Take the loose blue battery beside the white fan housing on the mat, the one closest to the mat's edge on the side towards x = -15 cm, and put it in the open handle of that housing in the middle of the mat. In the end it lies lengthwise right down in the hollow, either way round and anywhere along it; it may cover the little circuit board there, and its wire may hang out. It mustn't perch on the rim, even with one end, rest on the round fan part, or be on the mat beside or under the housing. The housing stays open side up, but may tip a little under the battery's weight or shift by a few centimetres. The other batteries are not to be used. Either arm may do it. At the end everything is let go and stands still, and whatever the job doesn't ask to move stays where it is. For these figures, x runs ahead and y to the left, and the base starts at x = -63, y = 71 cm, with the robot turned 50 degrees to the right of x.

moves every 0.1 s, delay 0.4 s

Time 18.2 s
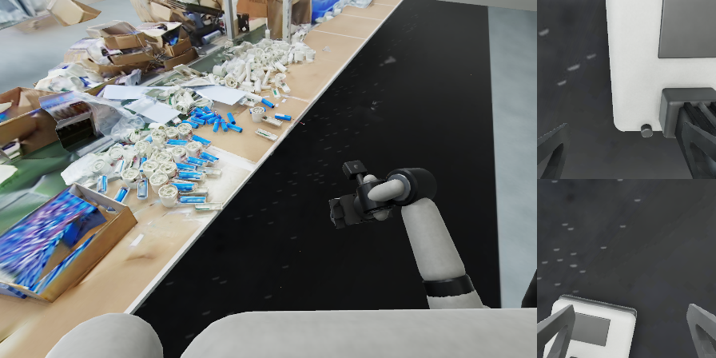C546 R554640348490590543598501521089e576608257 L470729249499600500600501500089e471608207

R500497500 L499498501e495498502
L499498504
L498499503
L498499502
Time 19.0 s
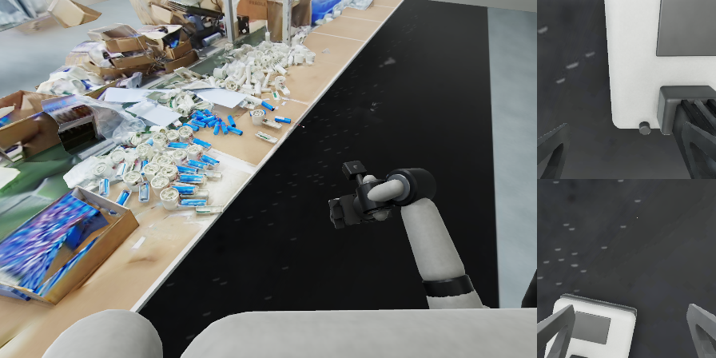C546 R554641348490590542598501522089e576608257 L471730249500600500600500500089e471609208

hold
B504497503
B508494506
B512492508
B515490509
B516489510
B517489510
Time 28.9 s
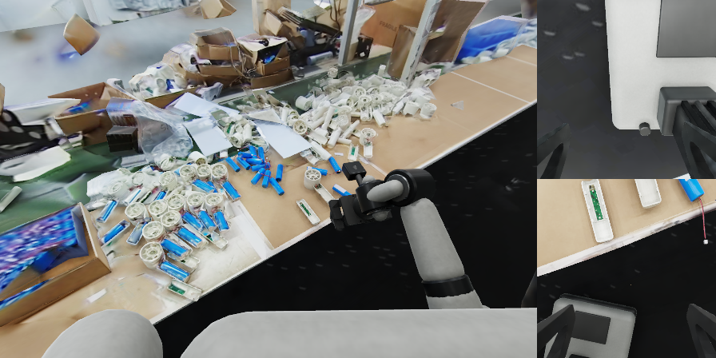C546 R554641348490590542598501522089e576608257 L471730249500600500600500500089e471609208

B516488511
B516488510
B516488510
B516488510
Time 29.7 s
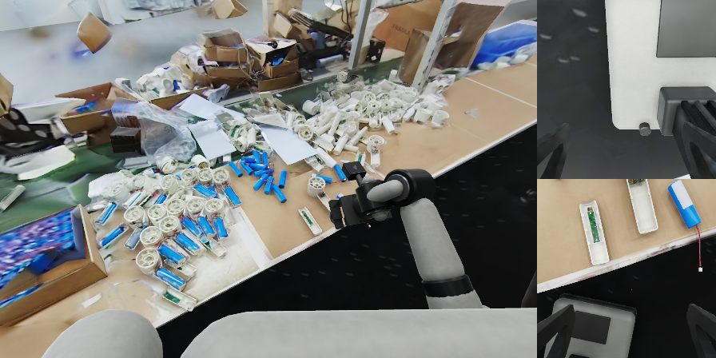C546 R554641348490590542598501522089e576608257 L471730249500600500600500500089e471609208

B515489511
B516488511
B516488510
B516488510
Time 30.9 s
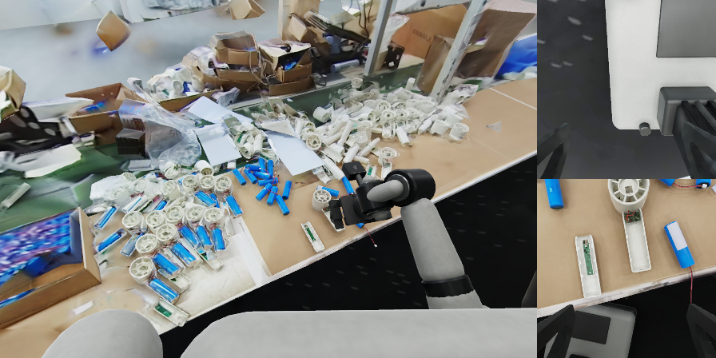C546 R554641348490590542598501522089e576608257 L471730249500600500600500500089e471609208

hold
R508505510496495498490
R517510519491491496490
R524511525489489494483
R523508528490488494489
R521511526489488495482
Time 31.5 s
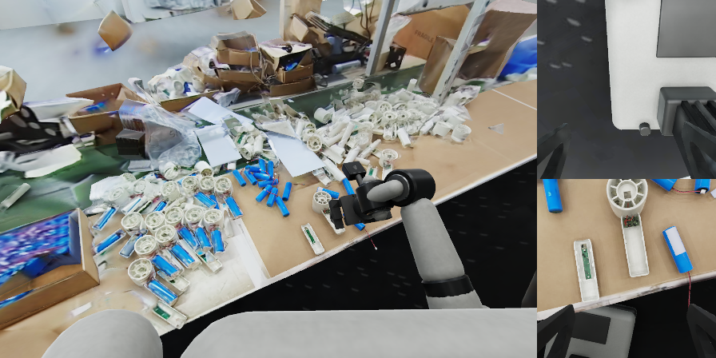C546 R554642348490591541597501523087e578607259 L471730249500600500600500500089e471609208

R525510526490489494489e516442546
R518501520496494496494
R513501517497495497491
R509510513494494497491
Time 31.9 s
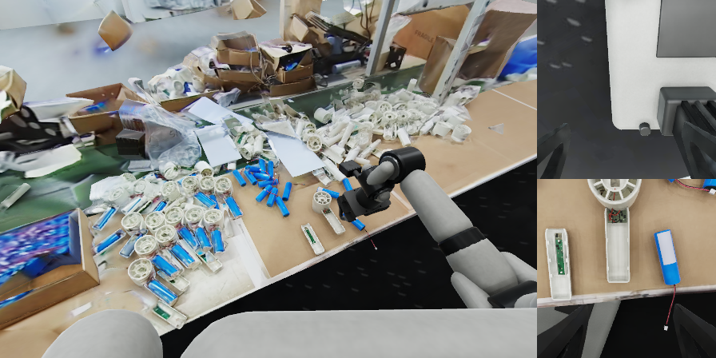C546 R560649356490597523592500538065e589593274 L471730249500600500600500500089e471609208

R511512512493493496495
R501500514498495499500e488477519
R497499511499496500500
R497505506497496500500
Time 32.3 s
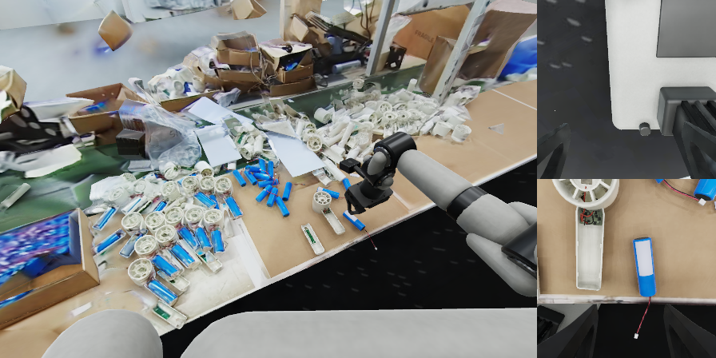C546 R566652362493599515589499546052e592579285 L471730249500600500600500500089e471609208

R498508504496496499500
R496506504497497499500
R494503506498497500500
R495503505498497500500
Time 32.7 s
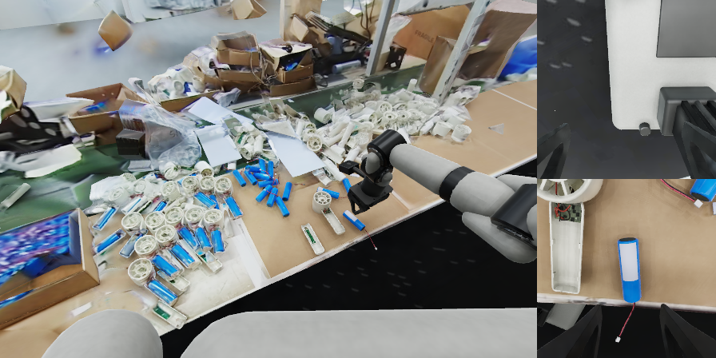C546 R570657365497600506585499553046e587570294 L471730249500600500600500500089e471609208

R497504503498497500500
R496504503498497500500
R496501503
R494499502
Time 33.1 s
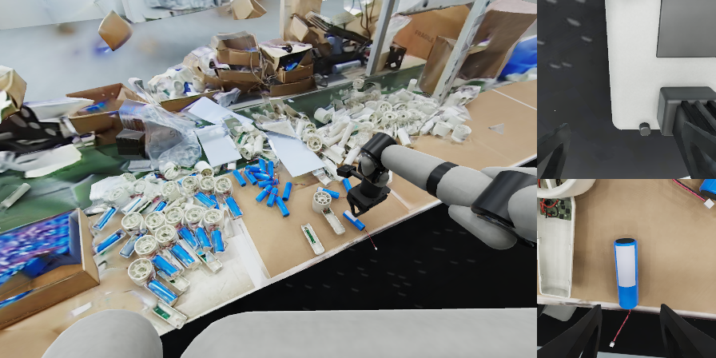C546 R571661366499600501583500555046e581568297 L471730249500600500600500500089e471609208

R495498502
R496498501
R496498501
R497499501
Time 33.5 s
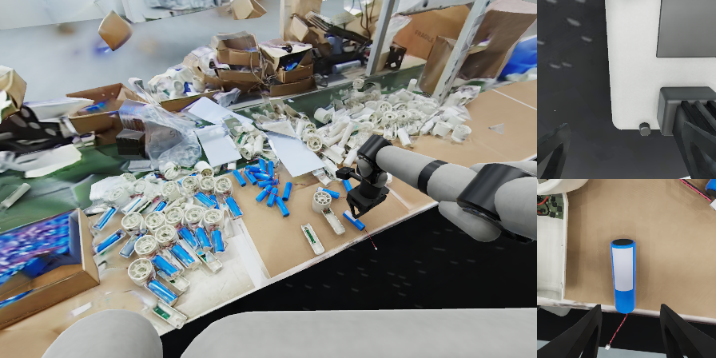C546 R572663366500600499582500557046e578567299 L471730249500600500600500500089e471609208

R498498501
R497498501
hold
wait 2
R496507501500499500500
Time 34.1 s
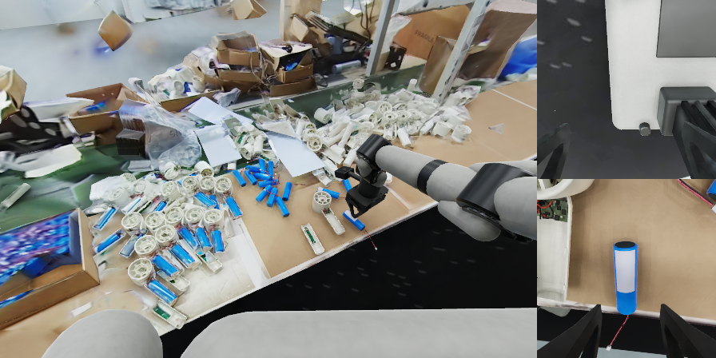C546 R571663367500600499582501558046e577567299 L471730249500600500600500500089e471609208

R495514502500498500500
R492516502
R494513500
R495512498
R498511497
R499510496
R499510496
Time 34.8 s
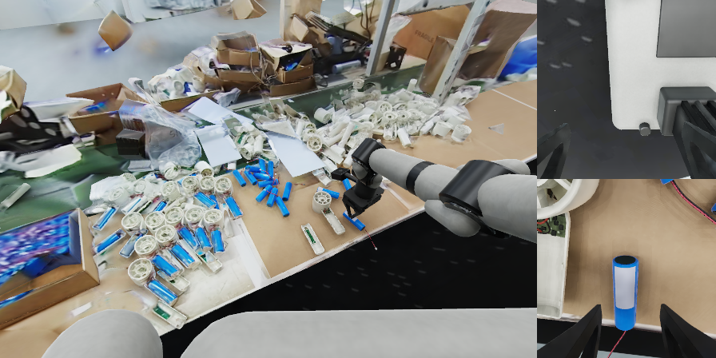C546 R569666369500600500580500560046e572567301 L471730249500600500600500500089e471609208

R499510497
R498509496
R498508495
R499506496499500501460
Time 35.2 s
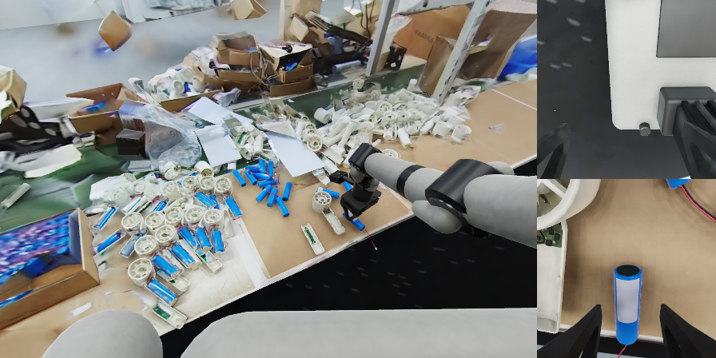C546 R569669369500600500580500560046e568568302 L471730249500600500600500500089e471609208

R500504496499500501460
R500503496499500500468
R501503496499500500482
R501503496499501500483
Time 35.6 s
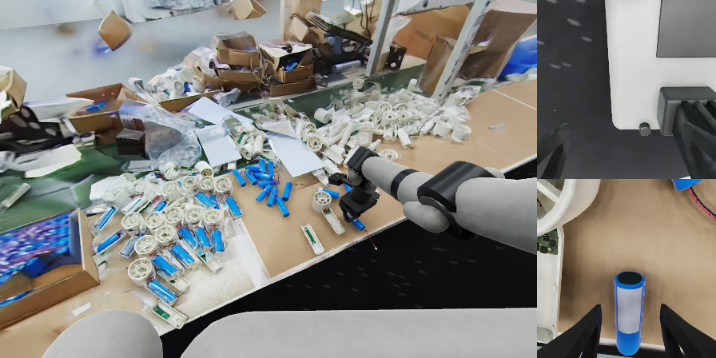C546 R568671369500600500580500560039e566569302 L471730249500600500600500500089e471609208

R500503496499501500483
R500503496
R500503496
R500503496
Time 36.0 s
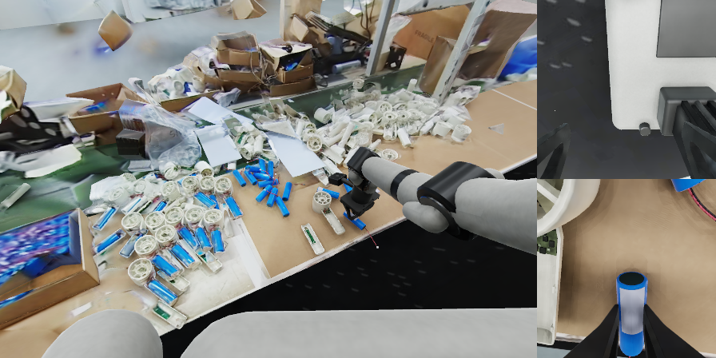C546 R568671369500600500580500560018e566569302 L471730249500600500600500500089e471609208

R500503496
R501502497
R501502497
R500502497
R501502497
R500502498
R500502497
R500502497
R501502497
R501502497
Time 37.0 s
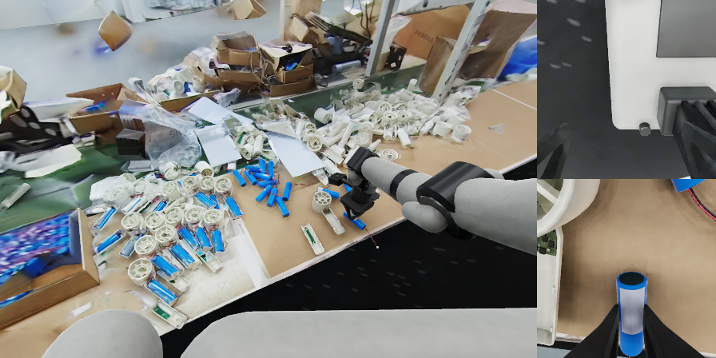C546 R568671369500600500580500560018e566570302 L471730249500600500600500500089e471609208

R501502497
R498486497500503501490
R494471496500506501490
R486469499500510500490
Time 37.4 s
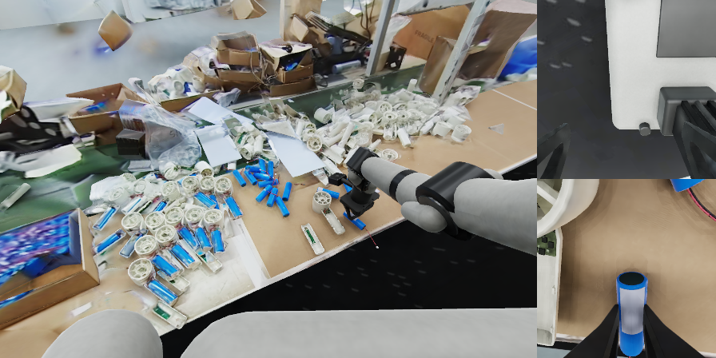C546 R568672369500600500580500560018e566569302 L471730249500600500600500500089e471609208

R487473508502509498490
R483478511503507499490
R484485509502503500490
R486490509503503500490
R488493506502504499490
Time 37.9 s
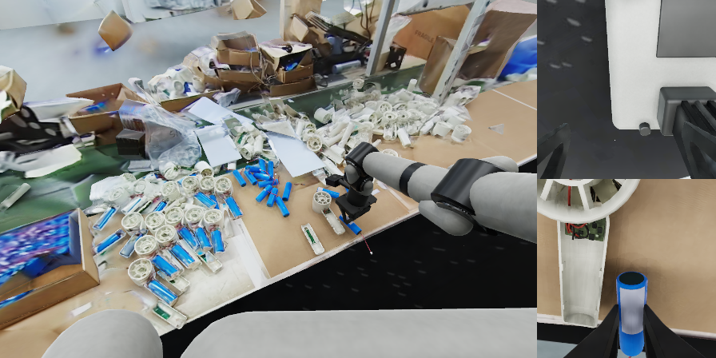C546 R563668364498600497586503552018e570567301 L471730249500600500600500500089e471609208

R489494504501504499490
R486492506502502500490
R489492506502502500490
R492494505
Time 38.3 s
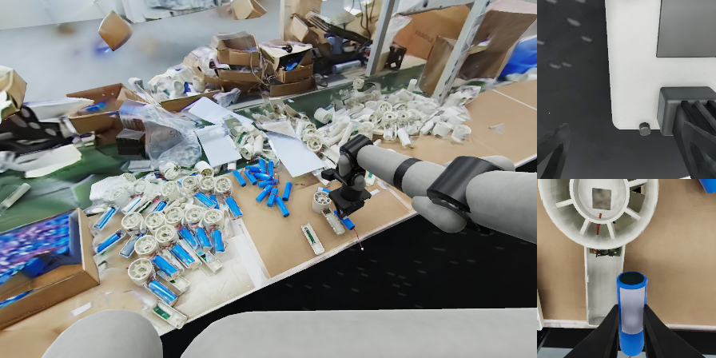C546 R558665365499600498589502545018e568567302 L471730249500600500600500500089e471609208

R492493506502502500490
R491492506502502500490
R494493505
R495492507
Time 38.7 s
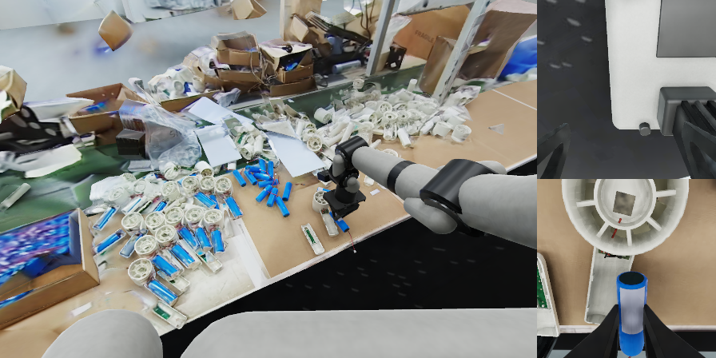C546 R554665364499600498591502542018e566568302 L471730249500600500600500500089e471609208

R497491508
R499491508
R500491508e497493503
R500491508e497493503
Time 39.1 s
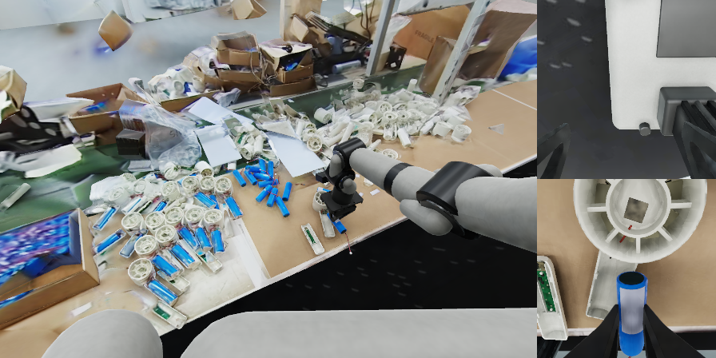C546 R552666363499600498592502539018e566569302 L471730249500600500600500500089e471609208

R501492508
R500494506
R499497503
R501499502
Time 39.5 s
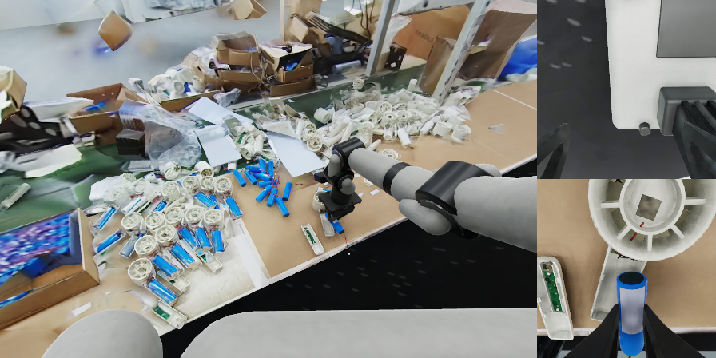C546 R551666363498600497592503539018e565569302 L471730249500600500600500500089e471609208

R500499502
hold
hold
hold
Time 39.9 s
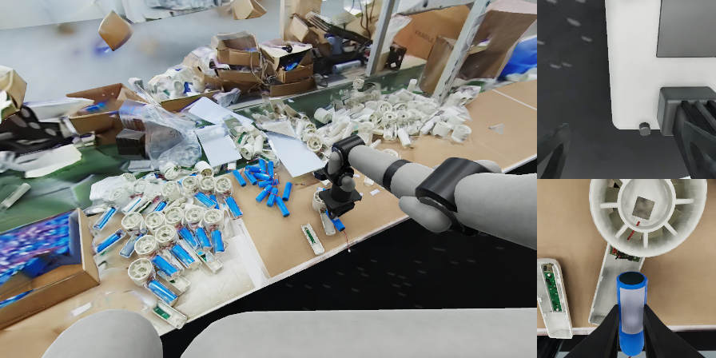C546 R552664364499600499592502539018e565568302 L471730249500600500600500500089e471609208

hold
hold
hold
hold
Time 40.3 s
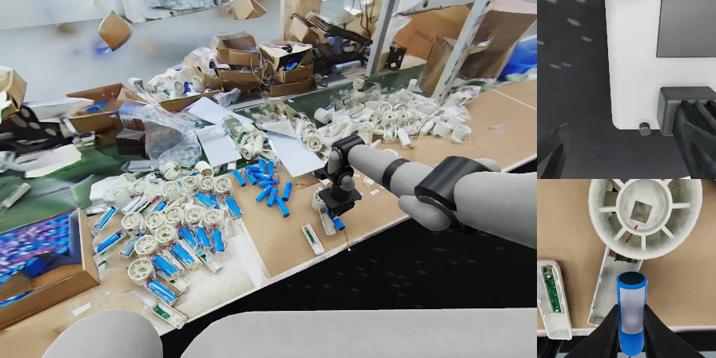C546 R552664365499600499592501539018e565567303 L471730249500600500600500500089e471609208

R500503502500503500490
R499506504500505499490
R495506503499504500490
R490506502499503501490
R491507500499503501490
R494511495
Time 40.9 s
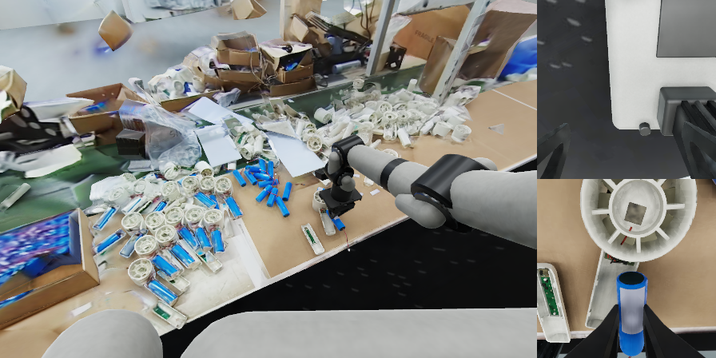C546 R553665365500600499593500537018e563567303 L471730249500600500600500500089e471609208

R494512494
R494510493
R495509492
R496509492
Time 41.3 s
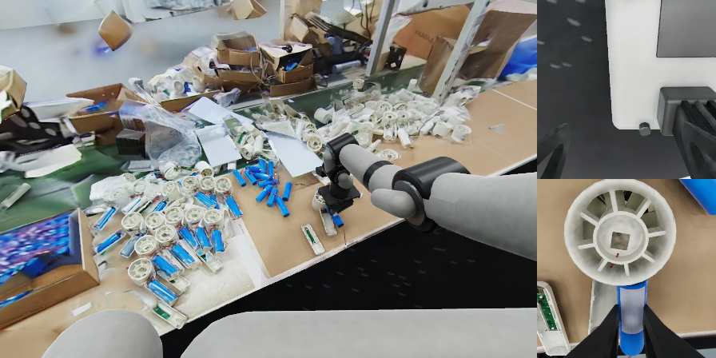C546 R552665369501600500595499532018e557569304 L471730249500600500600500500089e471609208

R496509492
R495509492
R496509492
R496509492
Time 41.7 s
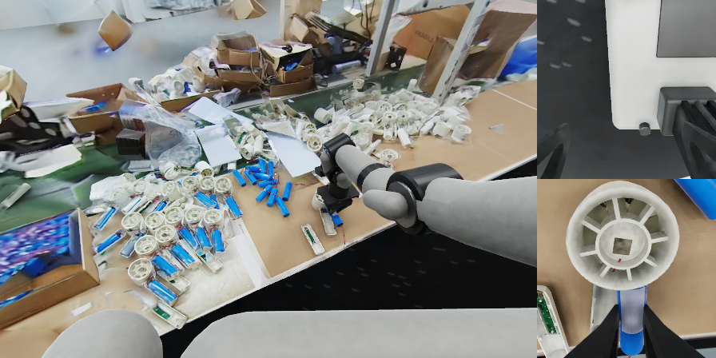C546 R552666369502600501595498533018e555570303 L471730249500600500600500500089e471609208

R496509491
R496509491
R497509491
R500508492
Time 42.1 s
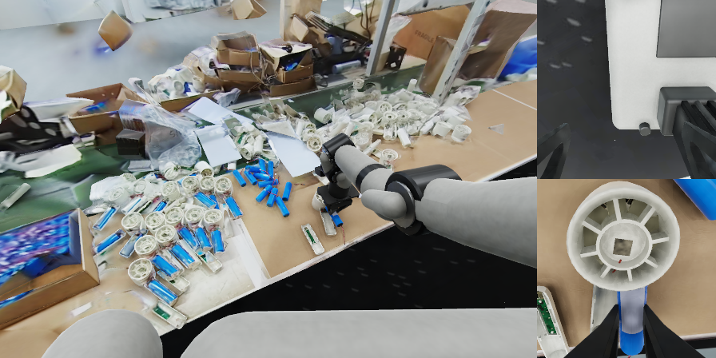C546 R552666369502600501595498533018e554571303 L471730249500600500600500500089e471609208

R501506493
R501506494
R501505494
R501505494
